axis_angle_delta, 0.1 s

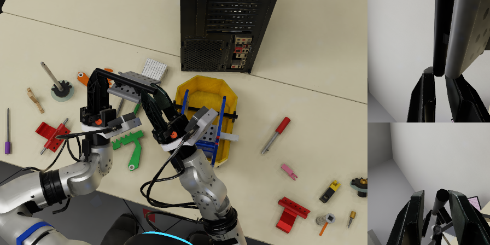R 322 108 314, 57 68 46, 78 -28 -56, 25. L 338 220 279, 81 19 55, 58 -28 -76, 12. Camera 81 -28 942, 31 10 -95, 30 -96 0

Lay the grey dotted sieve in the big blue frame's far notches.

right position: 0.5 0.3 0.2; rotation: 0.44 0.88 -0.18 0.6; gripper: 2.5
left rotation: -0.38 0.88 -0.28 0.1; gripper: 0.0
